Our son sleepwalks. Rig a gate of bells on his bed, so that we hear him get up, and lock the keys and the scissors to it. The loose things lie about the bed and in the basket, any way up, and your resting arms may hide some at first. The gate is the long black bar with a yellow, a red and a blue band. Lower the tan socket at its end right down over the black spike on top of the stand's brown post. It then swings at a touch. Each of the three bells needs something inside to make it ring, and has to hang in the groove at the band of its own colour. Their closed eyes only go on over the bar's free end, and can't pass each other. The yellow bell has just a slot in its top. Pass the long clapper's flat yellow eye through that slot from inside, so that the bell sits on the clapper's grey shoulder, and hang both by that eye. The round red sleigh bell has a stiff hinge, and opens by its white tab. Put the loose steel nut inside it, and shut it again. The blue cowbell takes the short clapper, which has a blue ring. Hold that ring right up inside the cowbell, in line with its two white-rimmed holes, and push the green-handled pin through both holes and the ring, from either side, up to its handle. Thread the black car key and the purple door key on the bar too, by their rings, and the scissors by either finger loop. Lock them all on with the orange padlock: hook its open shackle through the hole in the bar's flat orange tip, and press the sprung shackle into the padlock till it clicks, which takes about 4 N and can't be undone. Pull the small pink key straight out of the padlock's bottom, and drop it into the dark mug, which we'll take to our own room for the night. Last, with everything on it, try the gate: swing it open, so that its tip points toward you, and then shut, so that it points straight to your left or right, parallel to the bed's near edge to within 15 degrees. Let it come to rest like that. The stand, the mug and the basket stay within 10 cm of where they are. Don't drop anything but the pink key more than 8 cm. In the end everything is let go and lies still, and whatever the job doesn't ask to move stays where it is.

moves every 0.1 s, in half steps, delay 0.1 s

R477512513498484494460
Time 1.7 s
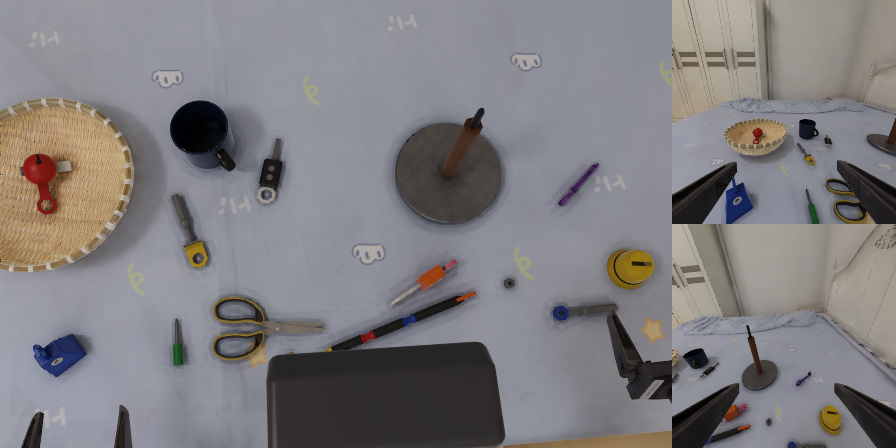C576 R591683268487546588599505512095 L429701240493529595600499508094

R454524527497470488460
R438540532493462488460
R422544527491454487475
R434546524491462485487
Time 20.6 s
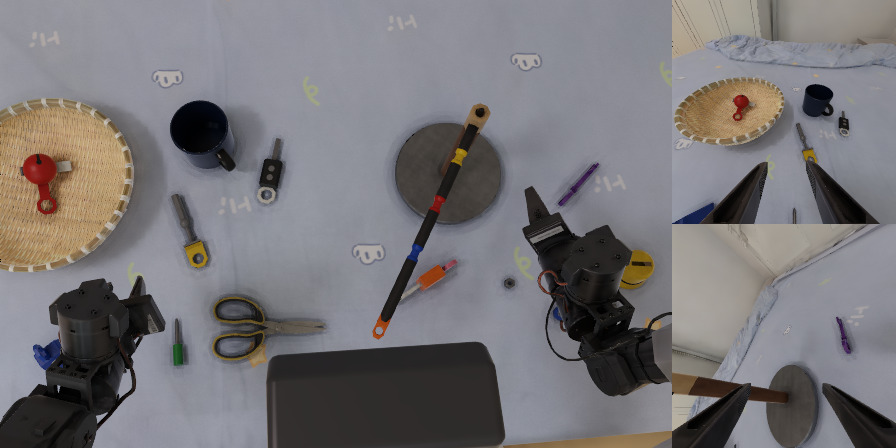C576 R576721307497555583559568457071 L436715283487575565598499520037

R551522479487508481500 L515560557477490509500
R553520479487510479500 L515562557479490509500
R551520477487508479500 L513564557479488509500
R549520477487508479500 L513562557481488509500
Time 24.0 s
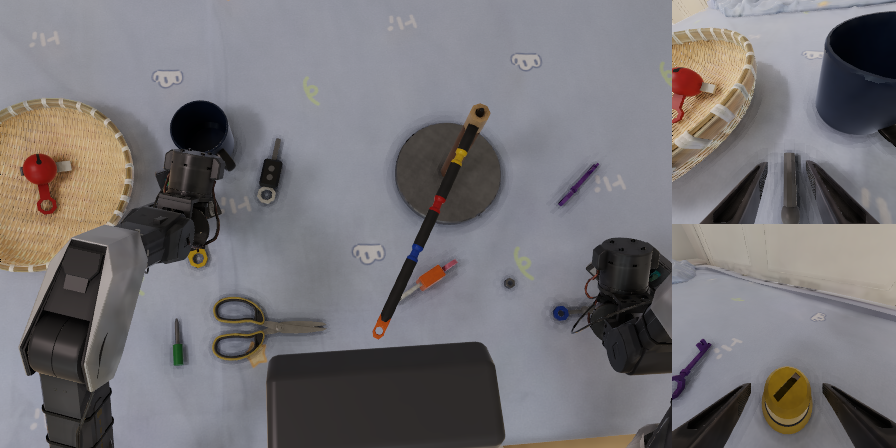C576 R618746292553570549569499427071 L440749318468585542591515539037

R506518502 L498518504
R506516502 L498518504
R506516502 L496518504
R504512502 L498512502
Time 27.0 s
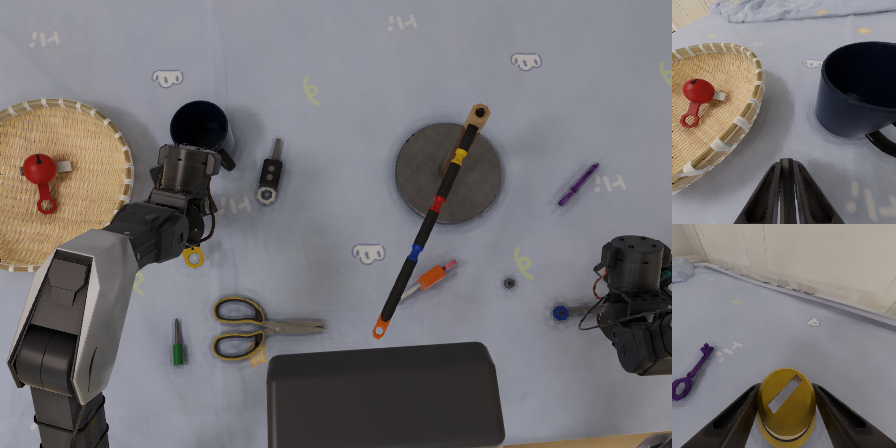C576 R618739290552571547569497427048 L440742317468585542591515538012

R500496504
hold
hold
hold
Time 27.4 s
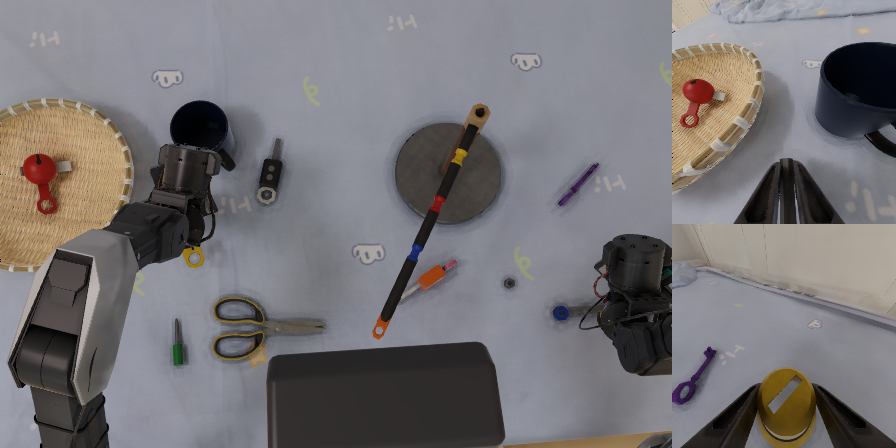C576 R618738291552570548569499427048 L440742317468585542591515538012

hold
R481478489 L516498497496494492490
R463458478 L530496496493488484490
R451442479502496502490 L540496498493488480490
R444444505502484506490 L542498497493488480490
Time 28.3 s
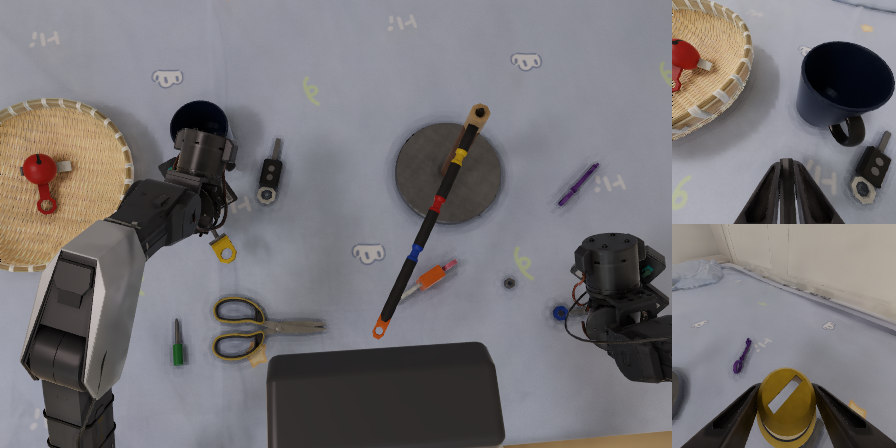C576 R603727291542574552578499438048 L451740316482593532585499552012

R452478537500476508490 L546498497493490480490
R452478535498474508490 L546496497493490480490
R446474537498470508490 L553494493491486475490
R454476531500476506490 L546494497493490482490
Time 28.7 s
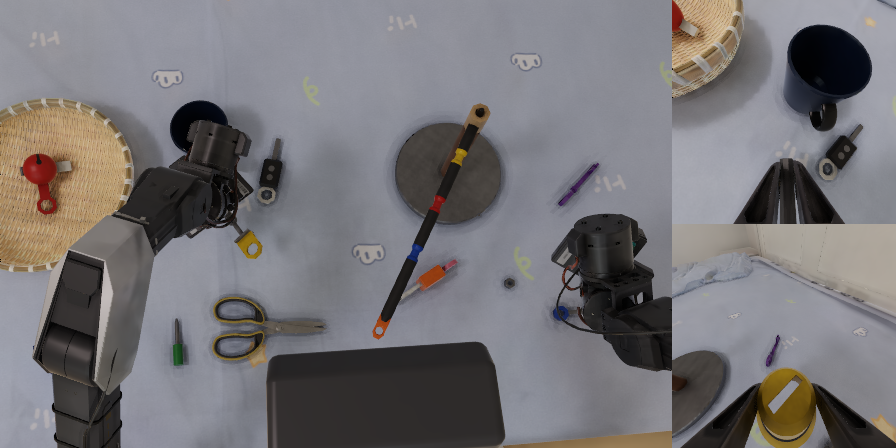C576 R591722298525578558590503457048 L462738315496597526577487562012

R452474527500476506490 L546492497493490482490
R444470529498470506490 L555490493489486477490
R452472527500474506490 L547490493491490479490
R453470523502474506490 L548488495491490479490
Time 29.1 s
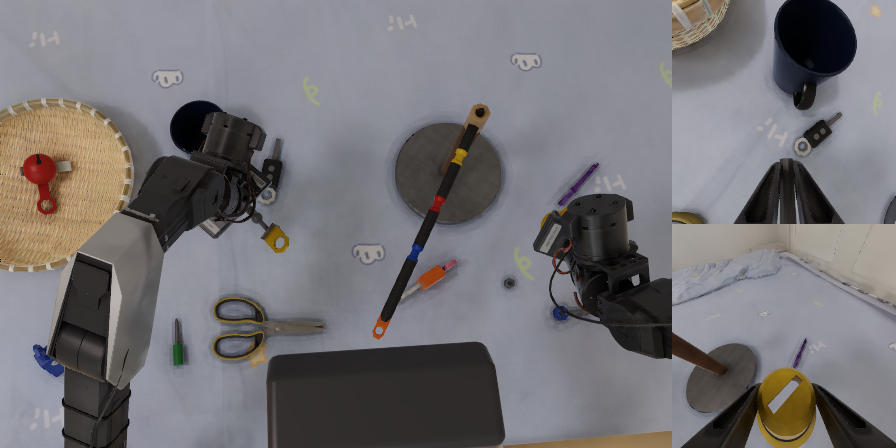C576 R583717303513579561596507471048 L470736314506597522570480568012

R447468521500470504490 L551484491489484477490
R453470519500476504490 L544486495491488481490
R453466519502476506490 L545482491491490483490
R447462515502470506490 L551478489487484479490
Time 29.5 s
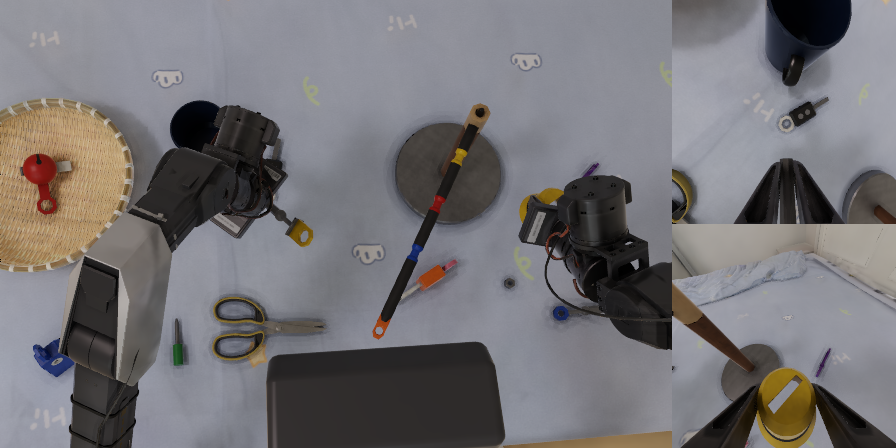C576 R573710307497579562599510491048 L480732313519597516559476577012

R455468513502474504490 L545480491491488481490
R455464509504474504490 L543480491491488481490
R447458507504470504490 L545478487485484479490
R455462507504476506490 L541478490489490483490
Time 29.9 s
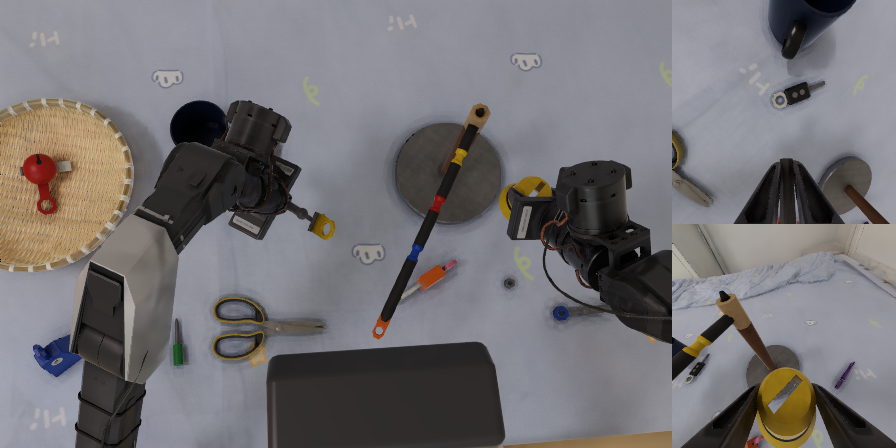C576 R563702309482577562598514511048 L489727311531594512545474585012

R456458505504476506490 L541480490489488483490
R452454501504470504490 L545478489485484481490
R458460501506474504490 L539480490489488485490
R462458500506476504490 L539480490489488483490
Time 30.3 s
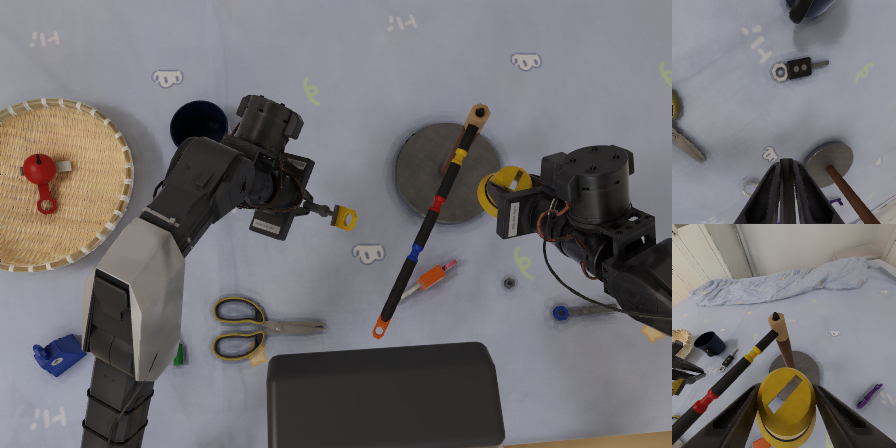C576 R555693310469573561594517529048 L496722309541591508534476591012

R456454493506470504490 L543478487485484479490
R462456498506476506490 L535482490489488485490
R464454494506476506490 L537480490489490485490
R461450488508470504490 L543476489483486479490
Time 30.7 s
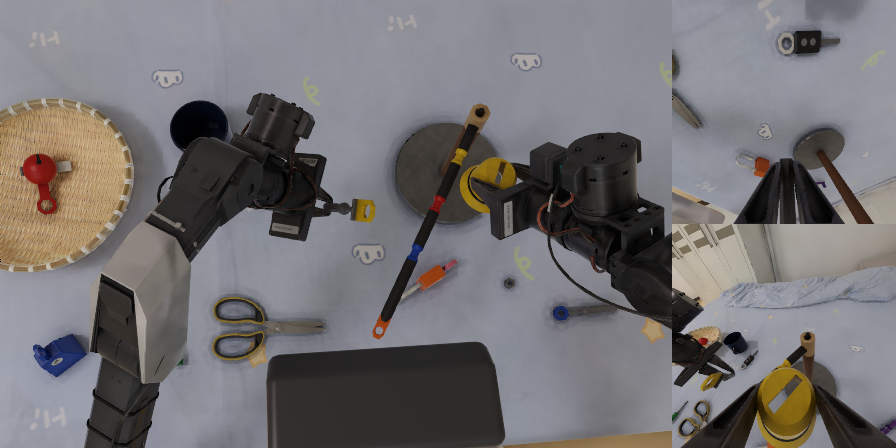C576 R549686308457570557588518544048 L502719308549587506523481595012

R465456490508476504490 L535482490487490483490
R467454488508476504490 L533482492487490483490
R463448482510470507490 L539476490483486481490
R469454486508478506490 L533480492487490483490
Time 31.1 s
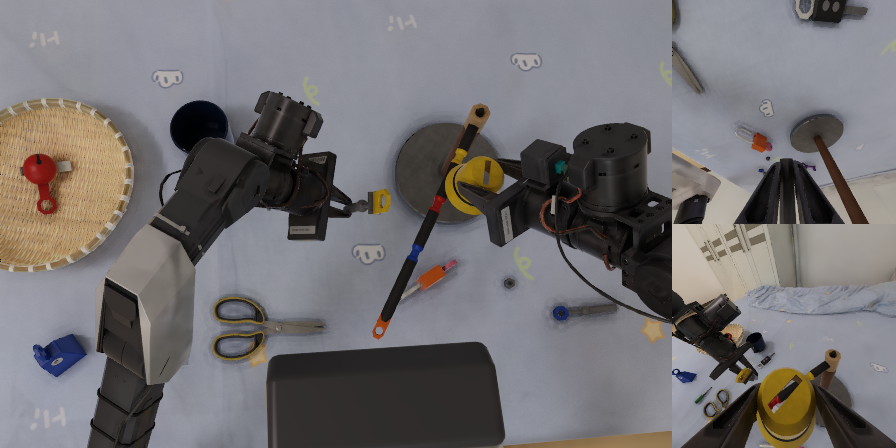C576 R541675305443565551576518563048 L510714306561579501510491599012

R465458486510478507490 L535478490485492483490
R457460485512472507490 L535476488481490481490
R461468490508476504490 L531480490485494485490
R464496502504486502490 L514492495494498494490
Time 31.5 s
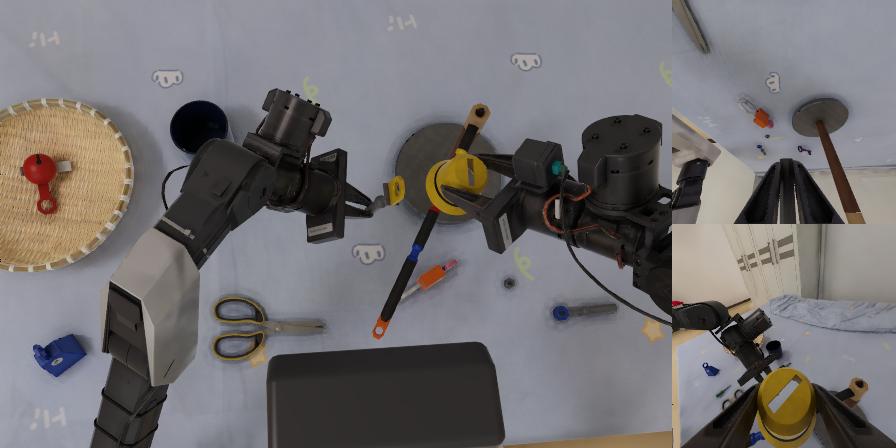C576 R534666302433558545565516575048 L517709304570571498503500600012

R463514510502492500490 L504500498
R465524512
R469524510498496498490
R475518509
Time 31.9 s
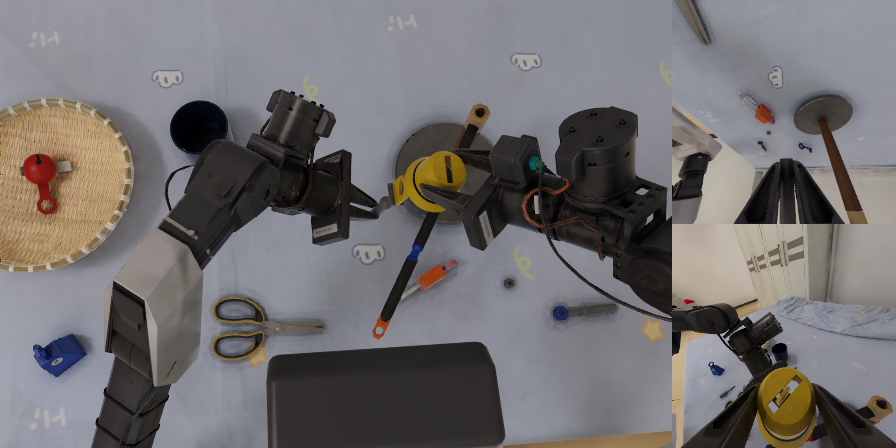C576 R529667303431557544562516577048 L517709304570571497503501600012

R479514509500496500490
R484512507
R484512507
R482512507
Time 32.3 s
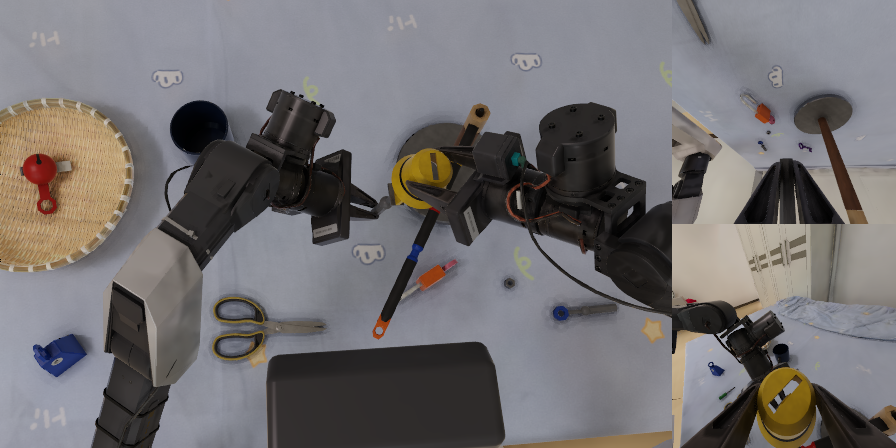C576 R526669305430557543560516578048 L517709304570571498503500600012

R484512507500496500490
R490510505
R494508504
R496504502
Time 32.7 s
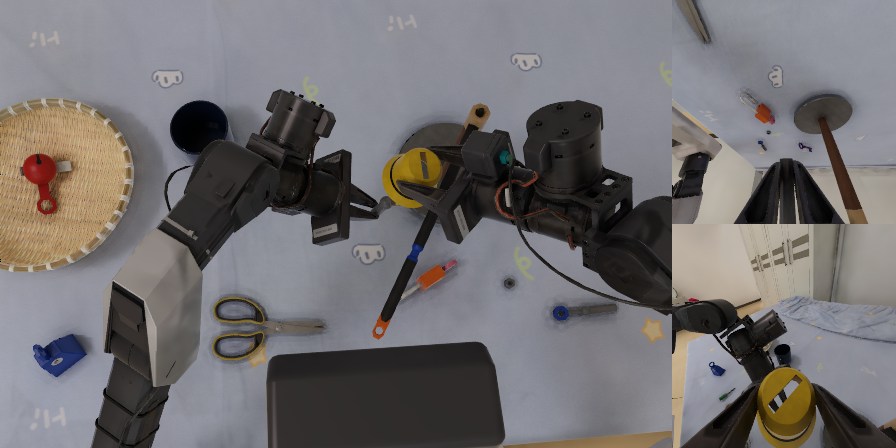C576 R524670305429557542559516579048 L517709304570571497503501600012

R498504502
R498504502
R498504502
R498504502
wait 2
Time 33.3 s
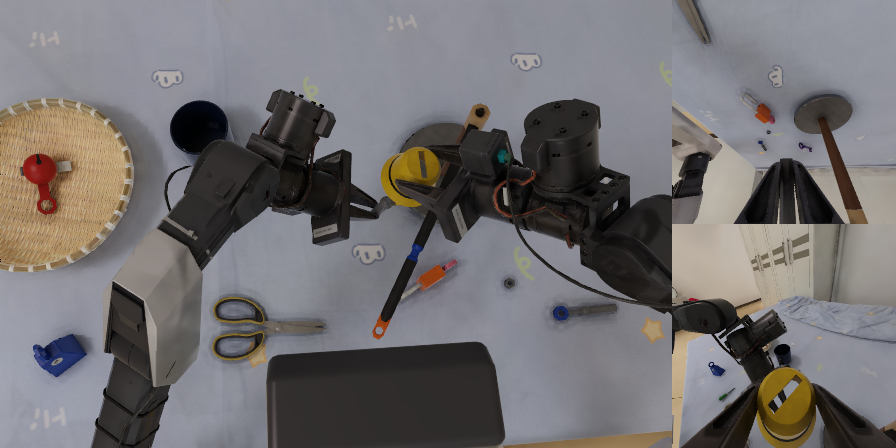C576 R524671305429557542559516579048 L517709304570571497503501600012

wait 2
R498522494502504502490
R495542490502506504490
R499540486
R498528492
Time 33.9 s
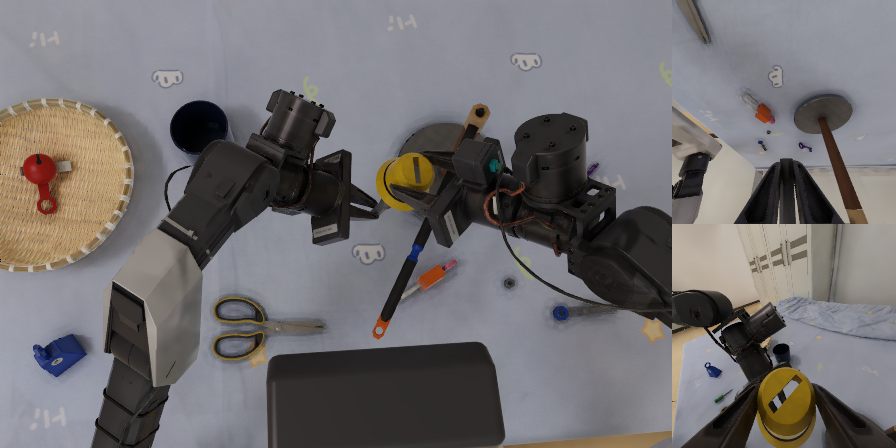C576 R523676305429556543560516578048 L517709304570571497503501600012

R496520498
R496528496
R496526498
R496522498
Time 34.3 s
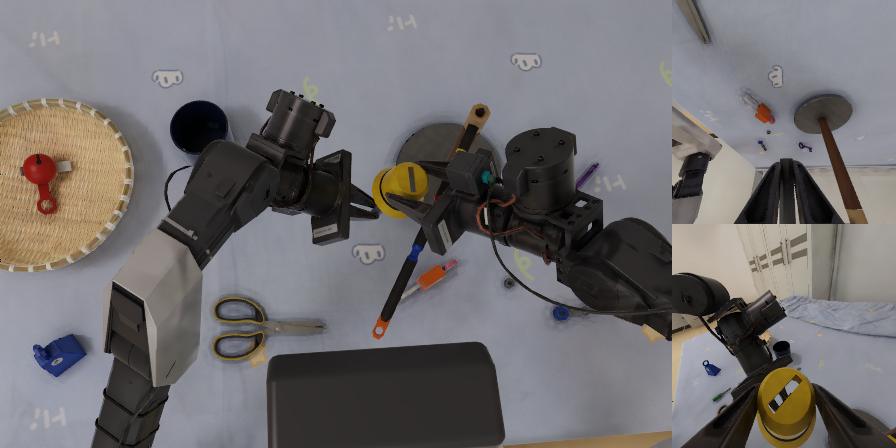C576 R522681304429555544561516578048 L517709304570571497503501600012

R496520500
R496520498
R496514498
R498512498
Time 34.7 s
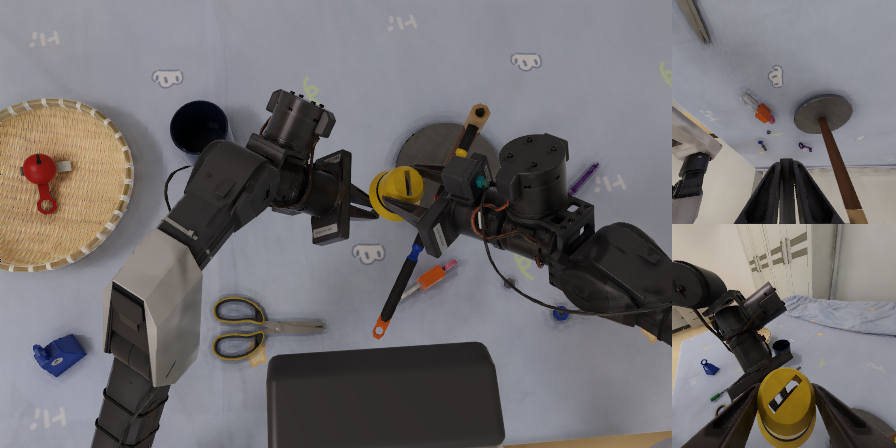C576 R521684304429555544561516578048 L517709304570571497503501600012

R496512500
R496516500
R498512500
R500508498
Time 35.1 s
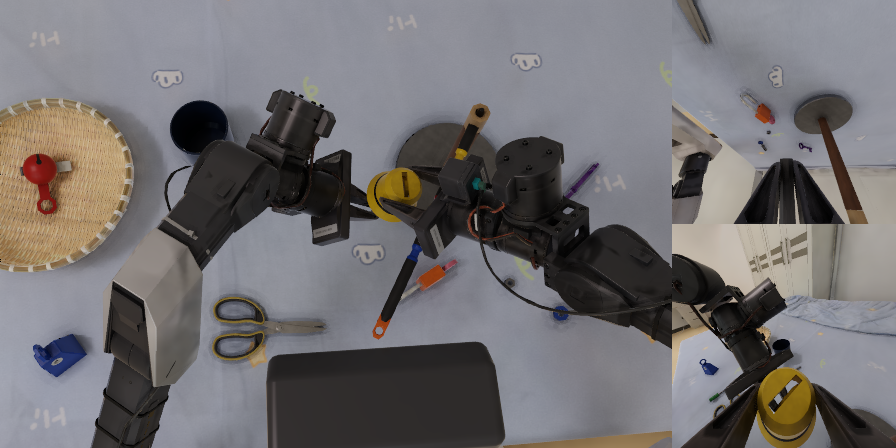C576 R521685304429554544561516578048 L517709303570571497503501600012

R500508498
R500508498
R500508498
R500508498
R500506498
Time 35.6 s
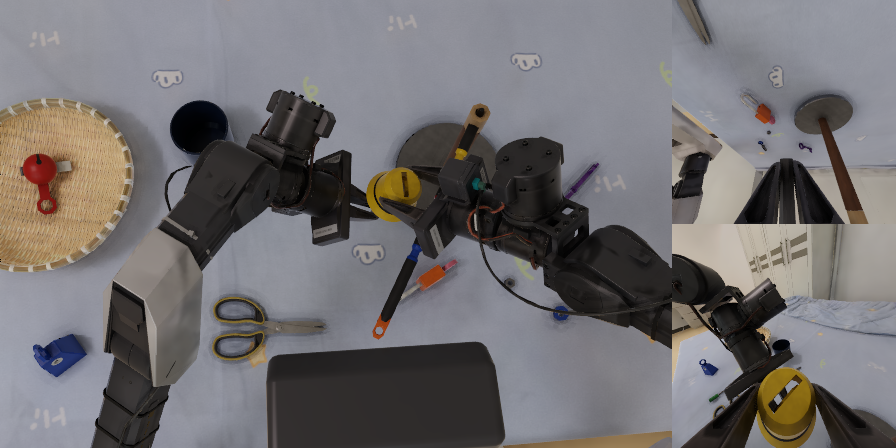C576 R520685304429554544561516578048 L517709303570571497503501600012

R500506498
R500504498
R500504498
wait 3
R498512500
R496520500
R496520498
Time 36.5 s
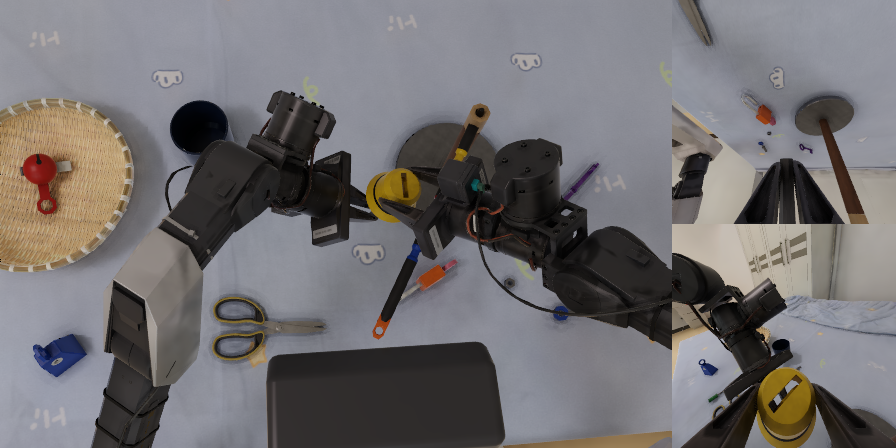C576 R520686305429554545561516578048 L517710303570572497503501600011

R496526498498502498490 L504496500
R496528498 L504494500
R494532496 L504492500
R494534494494500496490 L504490500
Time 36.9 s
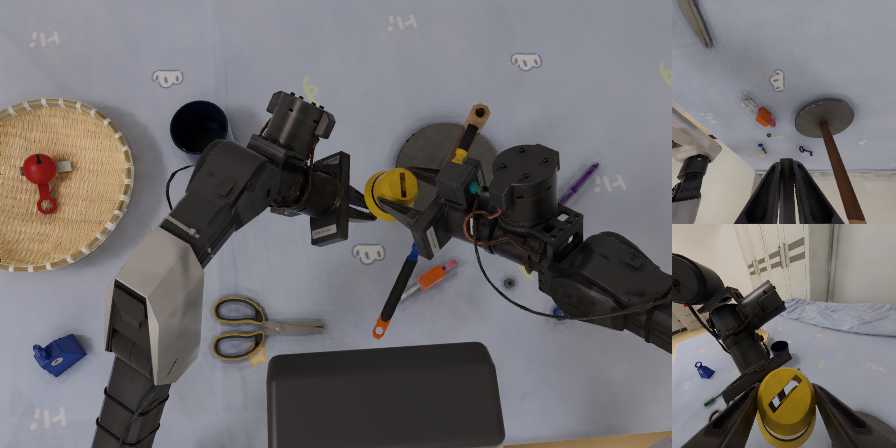C576 R520687305429552547562515577048 L516711303569572497502502600011

R494540494492500494490 L504490500
R494546492492500494490 L504490500
R496546492492500494490 L504490500
R499546490491498491490 L504490500
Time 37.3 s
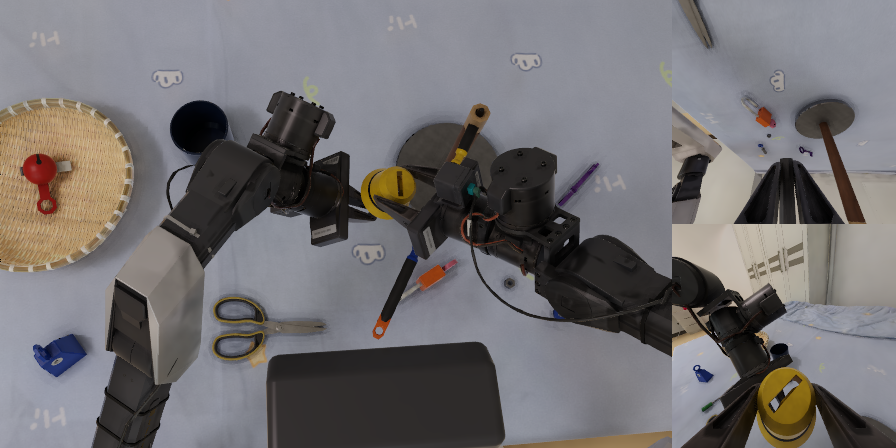C576 R519687306428550549563515576048 L516711303569572497502503600011

R499546490491498489490 L506490498
R499546490491498489490 L504490500
R499546490489498489490 L504490500
R501546490489498491490 L504490498
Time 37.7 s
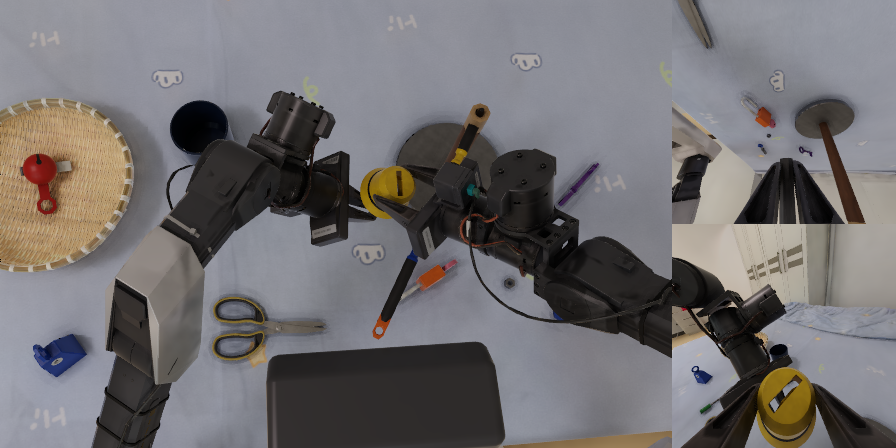C576 R519686306429549550563515576048 L516711304569572497502502600011

R501548488489498489490 L504492498
R501550488489498489490 L504494498
R501550488489498489490 L502494498
R501550488489498489490 L502496498
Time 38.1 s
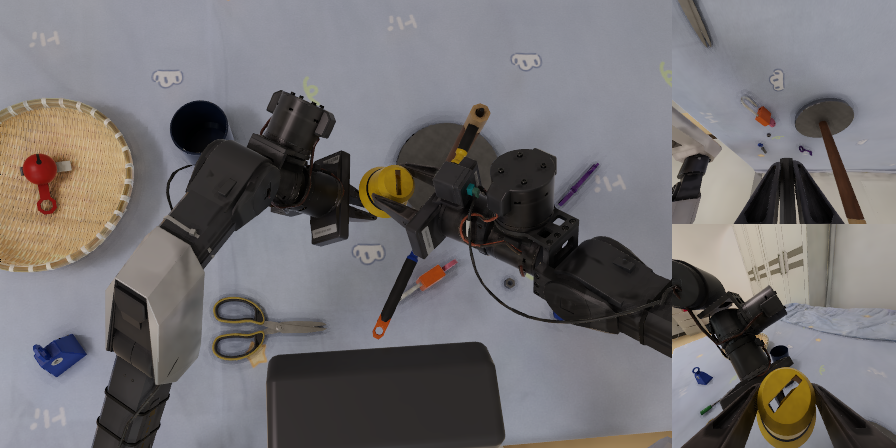C576 R518686306428549550563515576048 L517711303569572497503502600011

R503552488489498489490 L502496500
R503552488489498489490 L500496500
R503554488487498487490
R505554486487498487490
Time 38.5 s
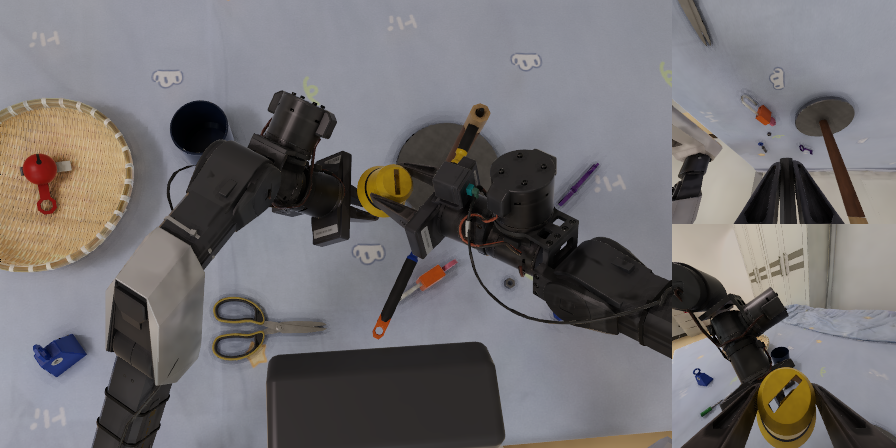C576 R518685306428548550562515577048 L517710303570572497503502600011

R500500500500500500490
hold
R502508498
R504522498494500494490 L496512500
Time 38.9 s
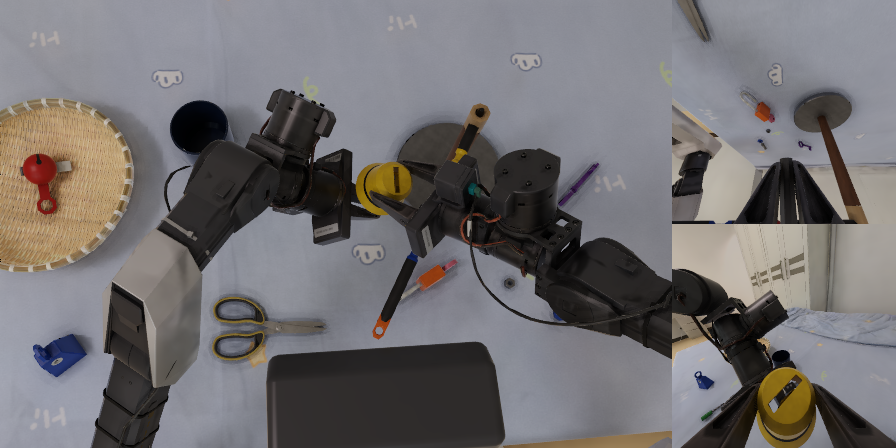C576 R518683306426545550562515577048 L518708304571570498503500600011

R504524498494500494490 L496516500
R504524498494500494490 L496516500
R504526498494500494490 L496516500
R502522500496502496490 L496514502
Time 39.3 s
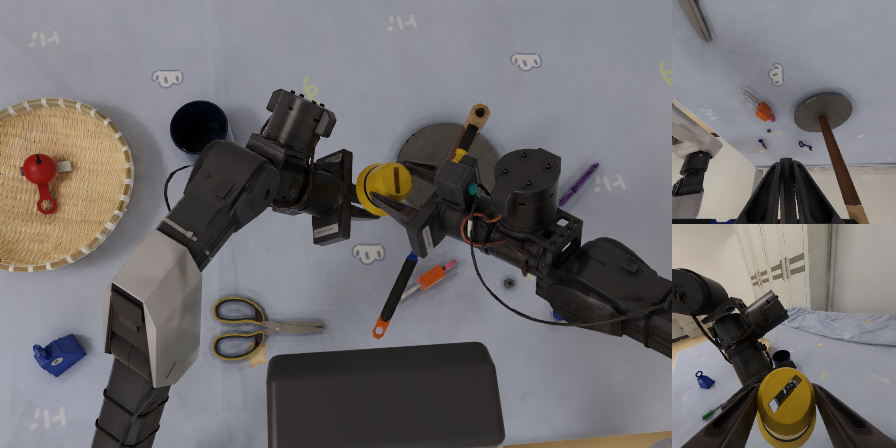C576 R518683305426546550562515577048 L518708303571571497503501600011

R502518500 L496508502
R500512500 L496504502
R500506500 L496498504
L498496504
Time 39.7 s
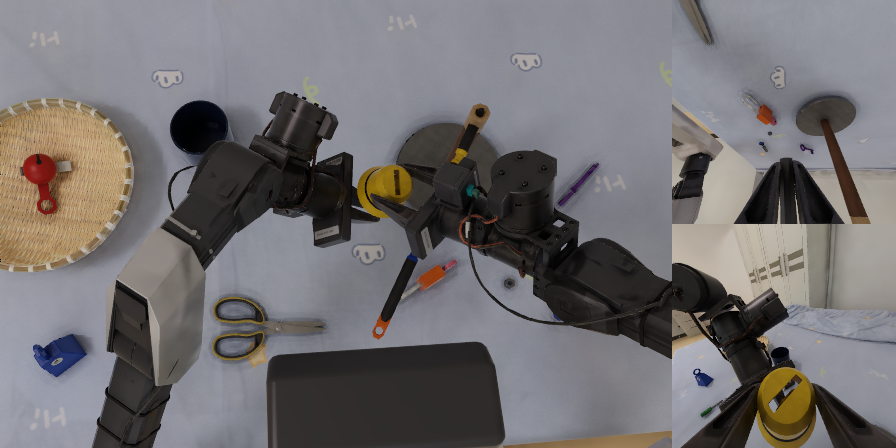C576 R518685306427547550562515577048 L517711303570572496503502600011

L498496504
L498496502
L498496502
R502498498496500498490 L498496502
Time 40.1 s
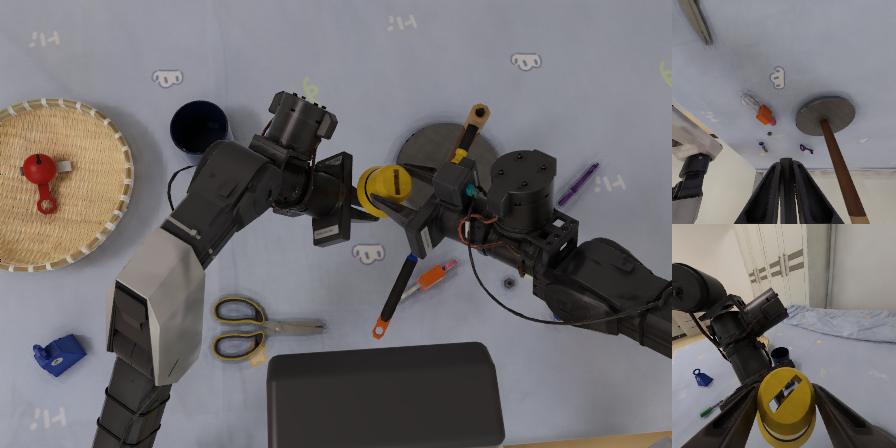C576 R518685306427547550562515577048 L517710303570572496503502600011

R506494498 L498496502
R506500496492502496490
R508506496488502495490
R504506496490502495490
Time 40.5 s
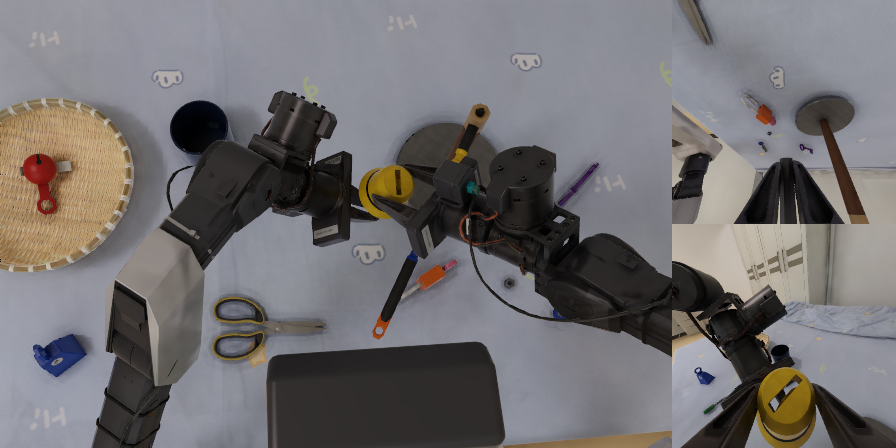C576 R519685305429552548563517575048 L517710303570572497503502600011

R502504498
hold
hold
hold
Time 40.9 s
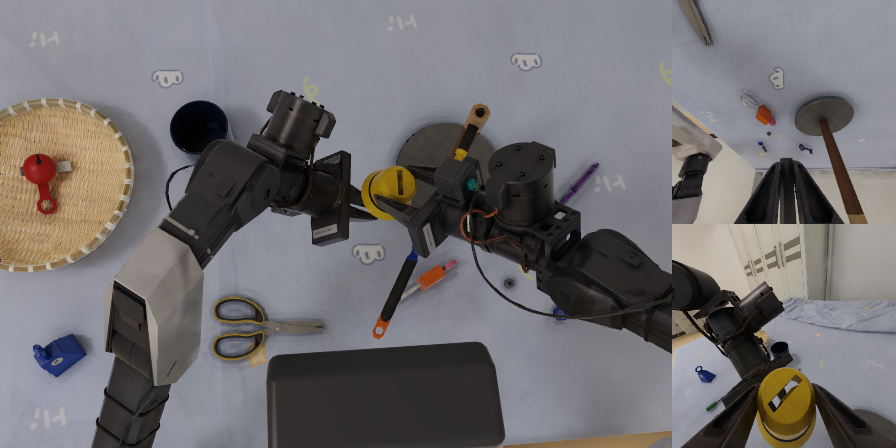C576 R519685305430553547564518575048 L517710303570572497503502600011

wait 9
R502504498
R502506500
R502510500
R502512500
R500516498
R500518498
R500518498
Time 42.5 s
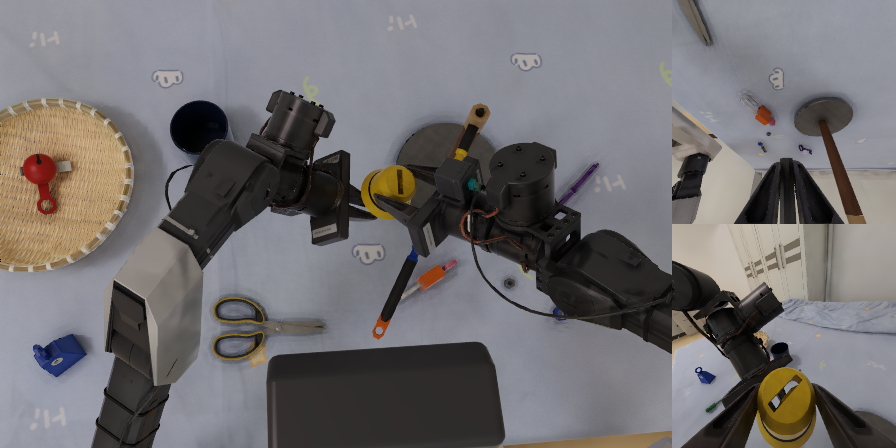C576 R519685306429552548564518575048 L517710304570572497502502600011

R500518496
R500518496
R500516496
R502516496
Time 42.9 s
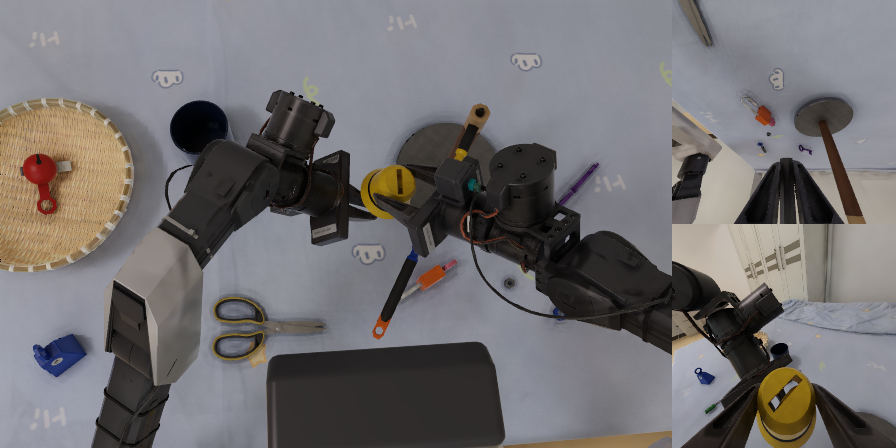C576 R519686306429551548564518575048 L517710303570572497502502600011

R502518496
R500518496
R500516496
R502516496
R502516496
R502516496
R500518496
R500516496
R502510496
R502504498498500498490
R502500498
R502494500
R506496498
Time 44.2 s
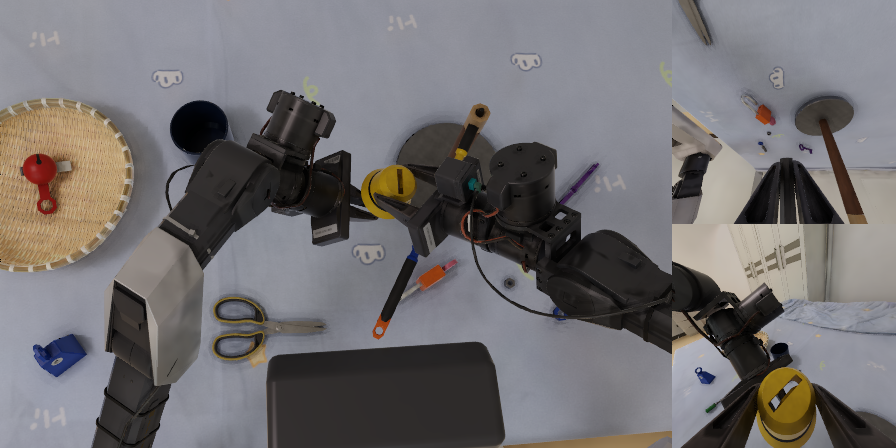C576 R519685305429552548564518575048 L517710303570571497503502600011

R508496498
R508498498 L498504502
R506498498 L496504502
R504500500 L494504504
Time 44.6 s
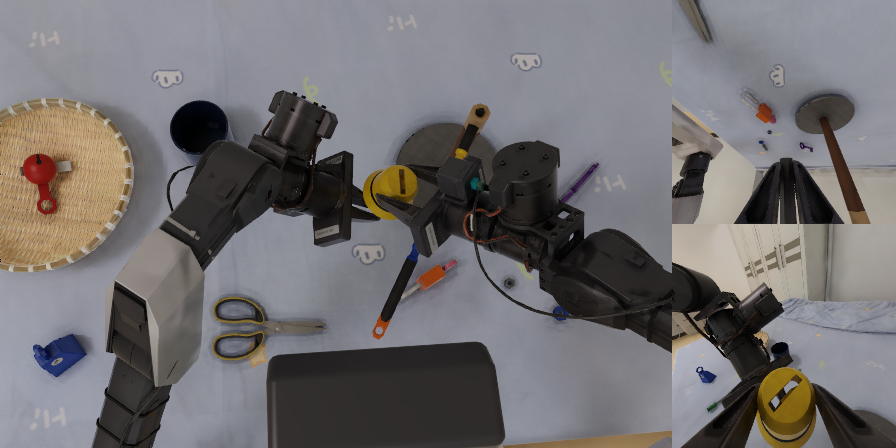C576 R520685305429552547564518575048 L518709303570571497503501600011

R504500500 L494506504
R504500500 L494504504
R500480506506500506490 L490522503496496506490
R500466508509500509490 L488536501492498507490
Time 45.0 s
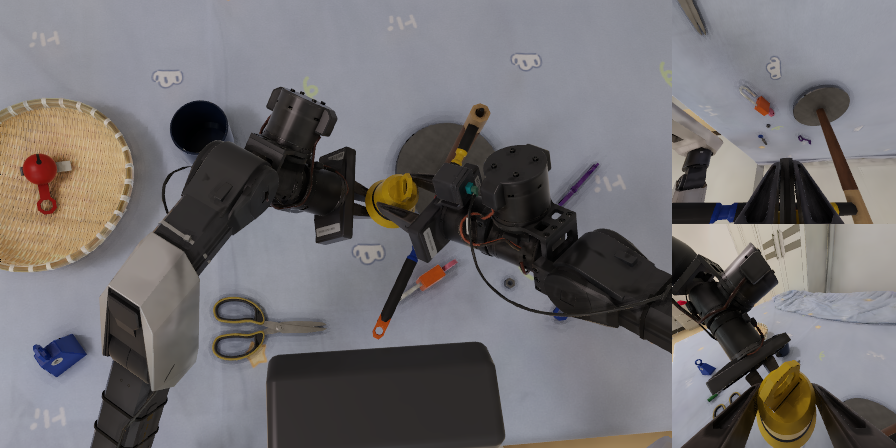C576 R520690304431557545564519574048 L519705303573568499504497600011

R500468506508500506490 L490532499494498508490
R500474504506502504490 L492526500494498506490
R500482502 L498516500
R498492500 L500508500
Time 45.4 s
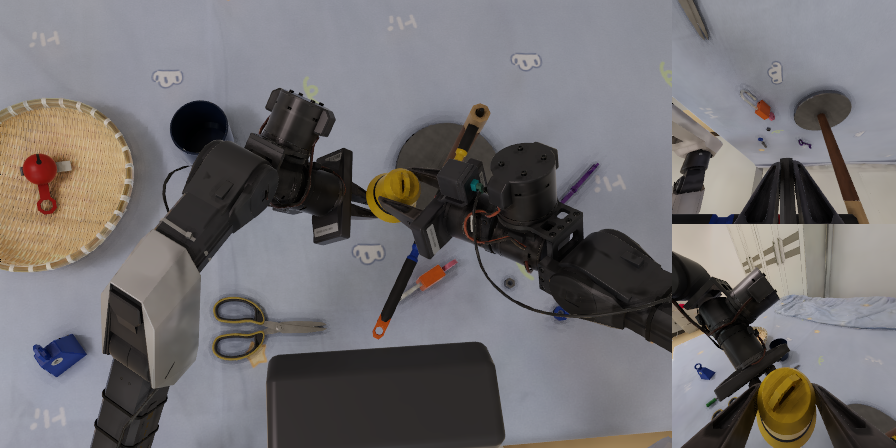C576 R521686305430554547565518574048 L518708304571570498503500600011

hold
hold
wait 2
R498508500
R496516498
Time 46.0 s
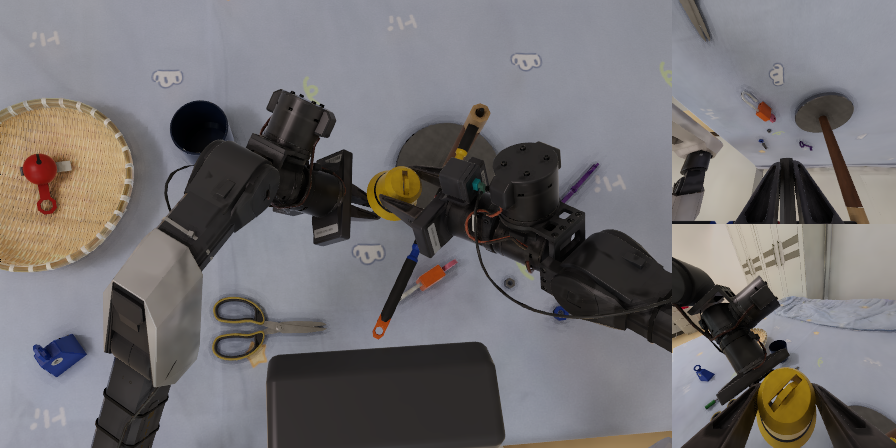C576 R521686305430554548565518574048 L518709303571570497503501600011

R494522498
R494528498
R494530498
R494532496
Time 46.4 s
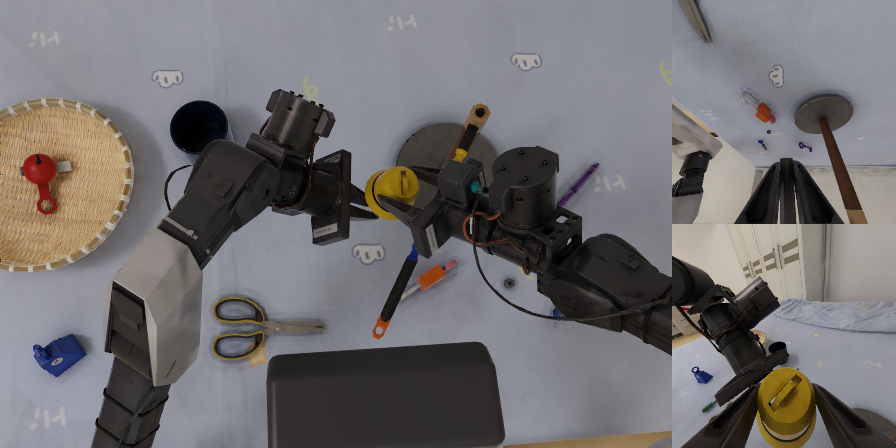C576 R520687306430552549565518574048 L517709304571571497503501600011

R494530496 L500496498
R496528496 L500496498
R496524498
R496524498
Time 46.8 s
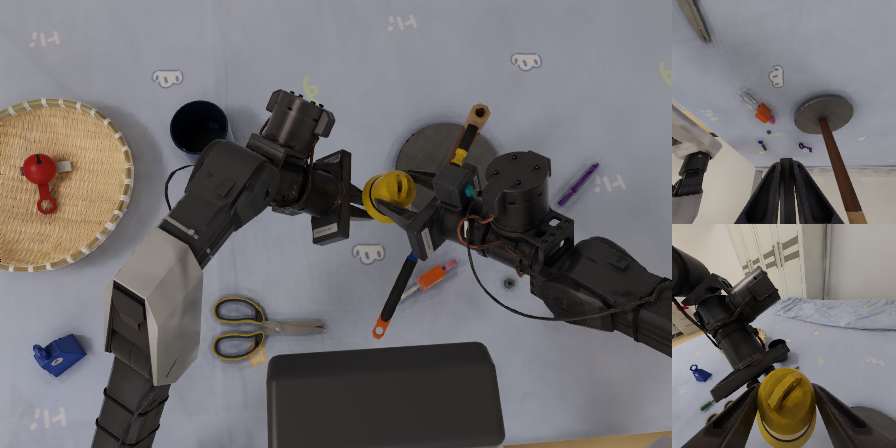C576 R519691305430552549565518574048 L517710304571571497503501600011

R496520498
R498514498
R498510498
R500510498
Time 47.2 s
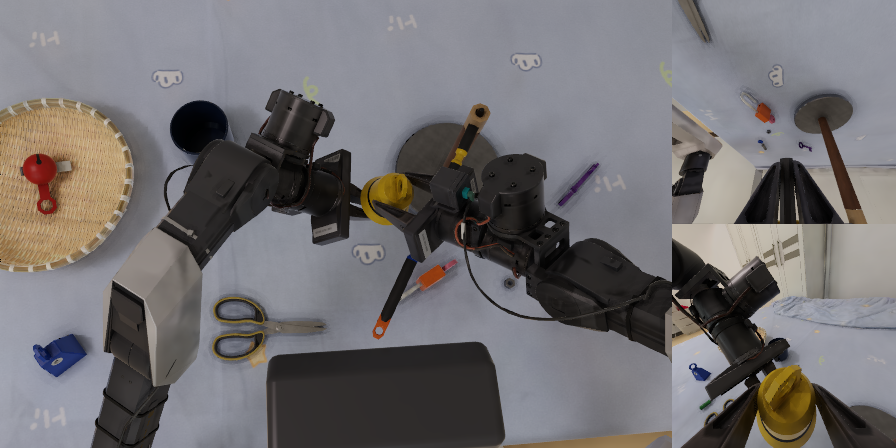C576 R519692305430553548565518574048 L517709304571570497503501600011

R500510498
R500508498
hold
hold
hold
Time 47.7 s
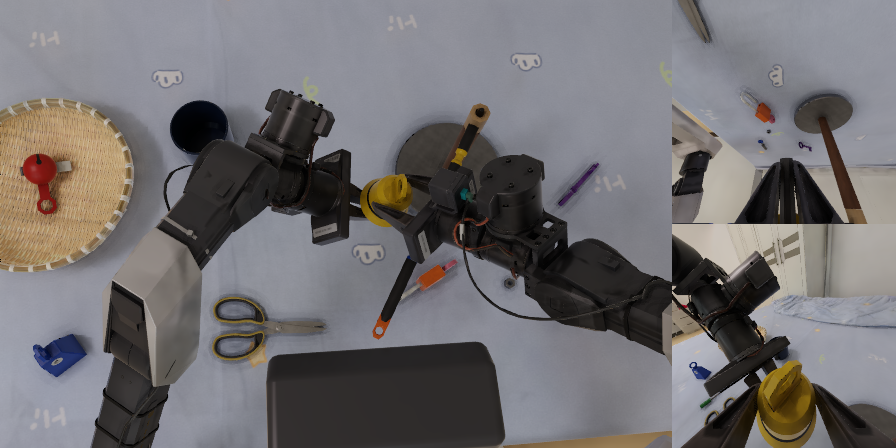C576 R519693305430553548564518574048 L517709304571570497503501600011

hold
R500500500500500500514
R500500500500500500514
R500500500500500500512
hold
